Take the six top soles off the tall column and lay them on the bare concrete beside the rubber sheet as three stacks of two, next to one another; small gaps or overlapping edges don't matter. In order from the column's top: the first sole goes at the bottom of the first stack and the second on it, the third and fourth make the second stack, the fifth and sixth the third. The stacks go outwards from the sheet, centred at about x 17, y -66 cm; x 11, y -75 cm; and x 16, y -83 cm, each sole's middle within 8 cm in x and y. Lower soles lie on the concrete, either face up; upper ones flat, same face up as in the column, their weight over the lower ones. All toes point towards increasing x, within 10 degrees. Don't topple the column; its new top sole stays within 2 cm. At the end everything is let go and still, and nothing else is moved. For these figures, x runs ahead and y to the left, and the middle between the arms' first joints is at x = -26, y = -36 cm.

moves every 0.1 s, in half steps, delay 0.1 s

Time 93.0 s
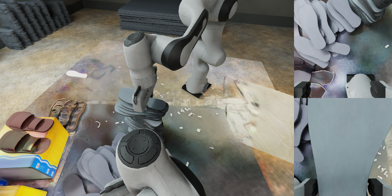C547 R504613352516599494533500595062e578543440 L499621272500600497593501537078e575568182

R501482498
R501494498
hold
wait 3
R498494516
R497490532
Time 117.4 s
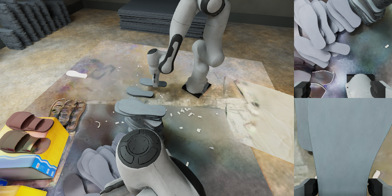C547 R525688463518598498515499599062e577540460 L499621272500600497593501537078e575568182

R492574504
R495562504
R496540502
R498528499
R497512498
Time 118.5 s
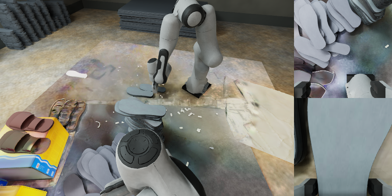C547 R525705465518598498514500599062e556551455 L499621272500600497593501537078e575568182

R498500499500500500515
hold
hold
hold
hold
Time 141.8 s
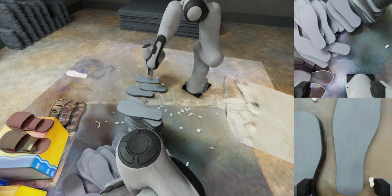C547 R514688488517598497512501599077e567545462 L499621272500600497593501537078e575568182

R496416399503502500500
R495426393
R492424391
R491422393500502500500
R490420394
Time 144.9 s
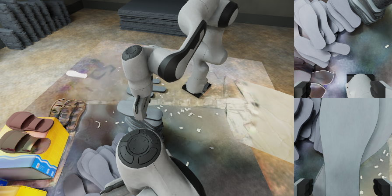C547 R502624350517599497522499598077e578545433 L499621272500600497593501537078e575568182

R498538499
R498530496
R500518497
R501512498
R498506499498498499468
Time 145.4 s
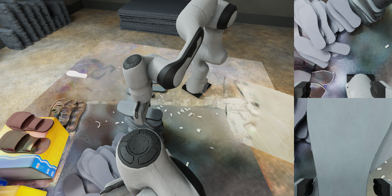C547 R502632350517599497523499597077e576547431 L499621272500600497593501537078e575568182

R498504499498498499468
R498502499500500500482
R498502499500500500484
R498502499500500500484
R498502499500500500484
R498496499
R500492500
R500476500
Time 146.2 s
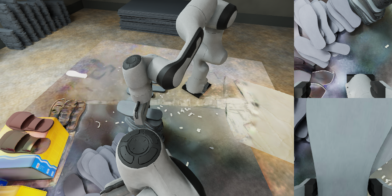C547 R502632349517598497522500598062e576547431 L499621272500600497593501537078e575568182

R500462500
R502456501
R500462503
R500482503
R500494503
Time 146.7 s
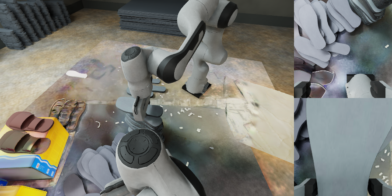C547 R502624349517598496522500598062e577546433 L499621272500600497593501537078e575568182

hold
hold
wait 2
R503496517
R505496533
R506494573
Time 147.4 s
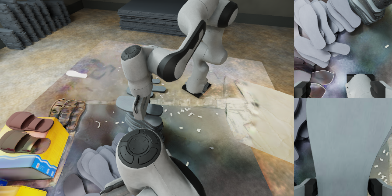C547 R502623351518598497522499597062e578545435 L499621272500600497593501537078e575568182

R508494599
R511500626
R513506633
R515520637499498502490
R515526634
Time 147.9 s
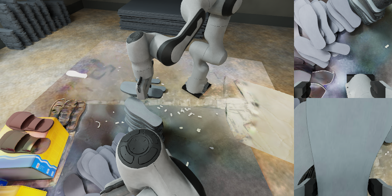C547 R505623380518598497522499598062e588538450 L499621272500600497593501537078e575568182

R513538630499496502490
R511544629
R511554626499496502490
R513560623
R512566617500496500490
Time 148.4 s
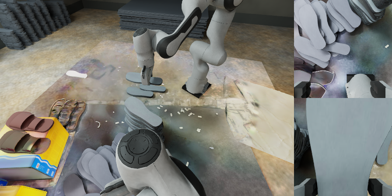C547 R508635415517598497520500598062e597535464 L499621272500600497593501537078e575568182

R509570615
R507574613499496502490
R508576612499494502490
R509580610
R505582610
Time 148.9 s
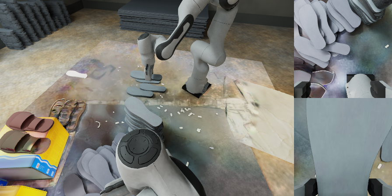C547 R511653445518598498516500599062e597535468 L499621272500600497593501537078e575568182

R506580612499496502490
R507578613
R507576613
R506576612500498500490
R504580601
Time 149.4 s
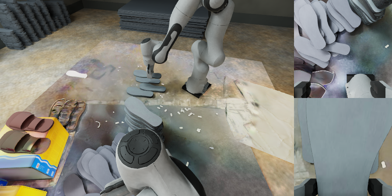C547 R513672472517598498514500599062e586537466 L499621272500600497593501537078e575568182

R502582590
R499582563
R497582545
R496568519
R495560511
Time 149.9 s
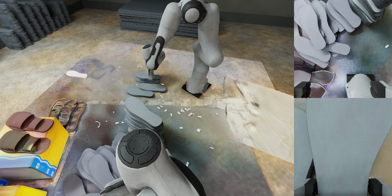C547 R515693493518598498513499599062e562547461 L499621272500600497593501537078e575568182

R495540504
R496528502
R497512500
R497504500
hold
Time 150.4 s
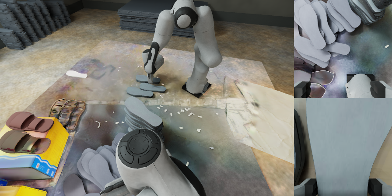C547 R515702494518598498513500599062e552554461 L499621272500600497593501537078e575568182

hold
hold
hold
hold
hold
R500500500500500500517
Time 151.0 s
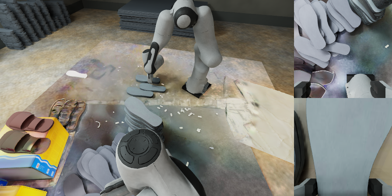C547 R515702494517598498513500599062e552554461 L499621272500600497593501537078e575568182

R500500500500500500517
R500500500500500500516
hold
hold
hold
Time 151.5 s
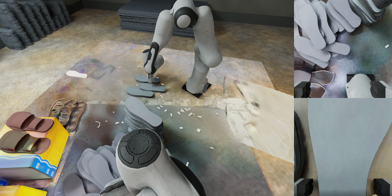C547 R515702494517598498513500599077e553553461 L499621272500600497593501537078e575568182

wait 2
R500488500
R500474500
R501442496
R501418491
R498390479
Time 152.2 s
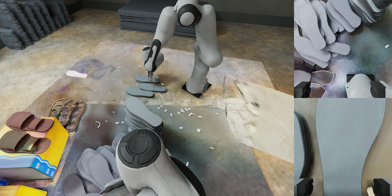C547 R514695494517599498513500599077e559549462 L499621272500600497593501537078e575568182

R495374472
R490372456
R487380446
R484410444
R482430446
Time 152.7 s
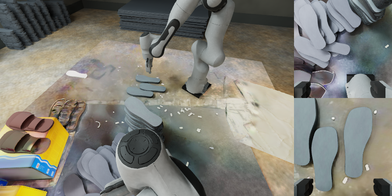C547 R511667485516599497513501599077e587537469 L499621272500600497593501537078e575568182

R488460462
R493474475
R500490493
R501496498
hold
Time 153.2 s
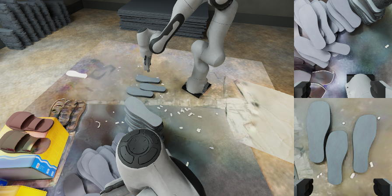C547 R507657476517598498513500599077e595536472 L499621272500600497593501537078e575568182

hold
hold
hold
hold
hold
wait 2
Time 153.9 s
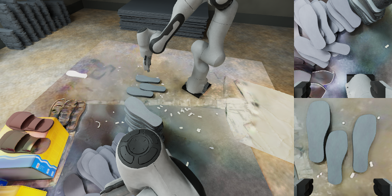C547 R508657476517598498513500599077e595536472 L499621272500600497593501537078e575568182

hold
hold
hold
hold
hold
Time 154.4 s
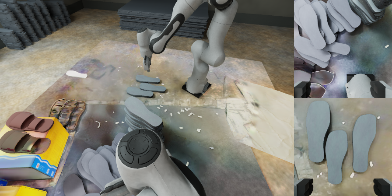C547 R508657476517598498514500599077e595536472 L499621272500600497593501537078e575568182

done
